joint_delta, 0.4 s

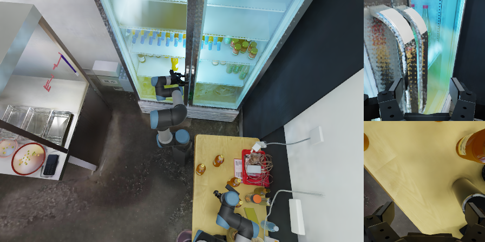R joints -204 -116 116 -89 -89 17, 100 -115 239, -3 -2 -100, 51 -86 0, 85. L joints -53 -88 124 -154 -157 60, 179 866 266, 94 0 -34, 0 -100 0, 56. Camera -157 -30 1695, 12 35 -93, 95 -32 0

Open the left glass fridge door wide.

L507475515545494538499
